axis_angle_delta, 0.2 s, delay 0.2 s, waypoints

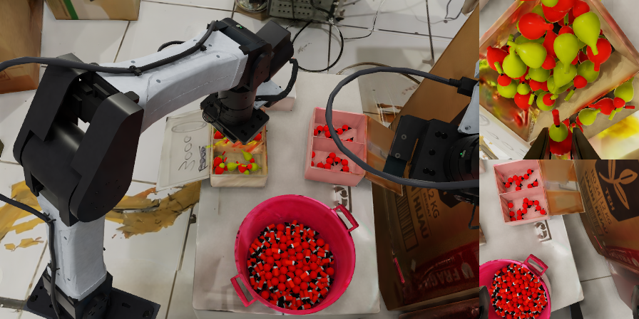R 271 -175 298, 42 0 -91, -2 -100 -1, 98. L 354 107 79, 7 6 -100, -39 -92 -8, 16. Camera 4 0 713, 43 11 -90, 32 -95 4

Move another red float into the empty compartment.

right position: 0.0 0.0 0.0
left position: -2.5 -2.6 -1.9; rotation: -0.25 0.06 0.97 19.2; gripper: 1.2
